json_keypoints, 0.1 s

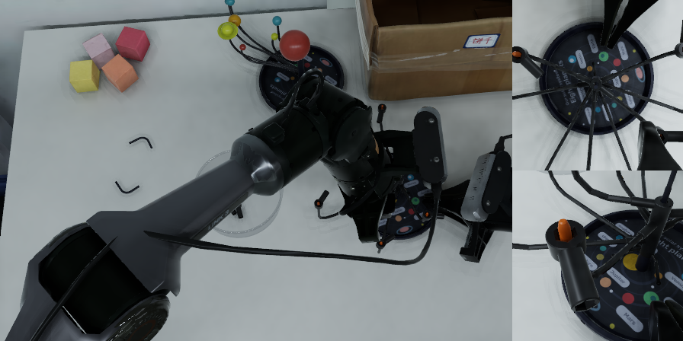R 355 -159 16, 31 79 -52, 93 -36 0, 0. L 323 -82 109, 0 -27 -96, -100 -1 0, 24. Camera 20 -23 884, 40 11 -91, 2 -99 -11
{"right": {"points": [318.4, -254.3, 79.2, 346.0, -155.3, 16.5, 364.7, -162.5, 16.4]}, "left": {"points": [322.7, -50.4, 224.6, 300.5, -82.6, 109.0, 344.6, -82.1, 108.8]}}

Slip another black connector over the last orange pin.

{"right": {"points": [316.6, -255.2, 76.0, 343.1, -157.4, 11.0, 361.8, -164.6, 10.8]}, "left": {"points": [323.0, -49.5, 217.3, 312.5, -82.1, 101.9, 332.5, -81.9, 101.7]}}
